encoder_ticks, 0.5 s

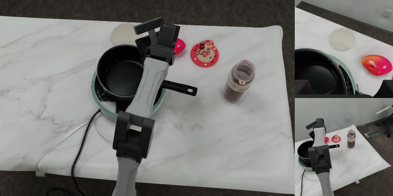R joints -35 121 113 -47 -26 -32, 450 -246 153, 67 8 -74, 10 -99 -1, 42. Camera -141 -40 1257, 38 -12 -92, -31 -95 0
1654,3426,3329,1509,1751,1683,42

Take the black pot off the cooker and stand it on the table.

1658,3440,3265,1576,1750,1670,42
